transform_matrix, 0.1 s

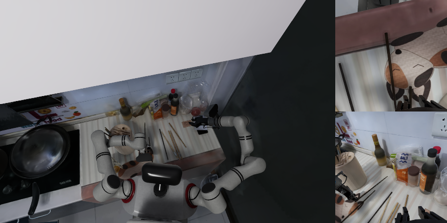R 438 -162 256, 28 68 -68, 85 -51 -15, 25. L 297 143 38, 16 2 -99, -15 99 -1, 25. Camera -86 -19 1251, 51 2 -86, 8 -100 2
right matrix: 0.448 0.847 0.284 0.438 0.533 -0.509 0.676 -0.162 0.717 -0.151 -0.680 0.256; gripper: 0.025
left matrix: -0.977 -0.148 0.156 0.297 -0.147 0.989 0.017 0.143 -0.157 -0.006 -0.988 0.038; gripper: 0.025

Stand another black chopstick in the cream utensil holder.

right matrix: 0.449 0.847 0.284 0.438 0.533 -0.509 0.675 -0.162 0.717 -0.152 -0.680 0.256; gripper: 0.026
left matrix: -0.977 -0.150 0.153 0.299 -0.150 0.989 0.011 0.145 -0.153 -0.012 -0.988 0.017; gripper: 0.026
